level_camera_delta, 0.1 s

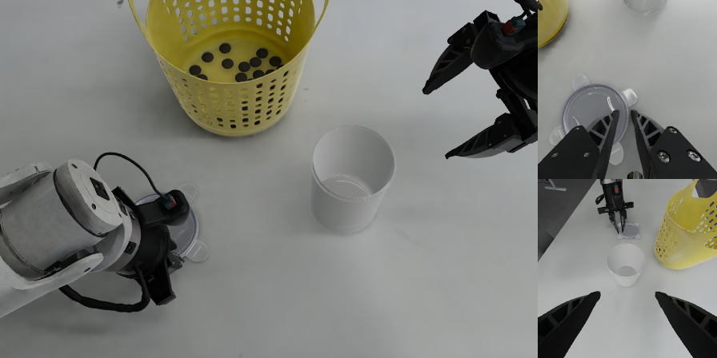R 197 623 362, -57 82 -12, -20 0 98, 82. L -124 792 264, 31 94 17, 47 0 -88, 18. Camera 809, 0 91 42, 100 0 0

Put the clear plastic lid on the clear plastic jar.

R500500500500500500500 L500500500500500500499
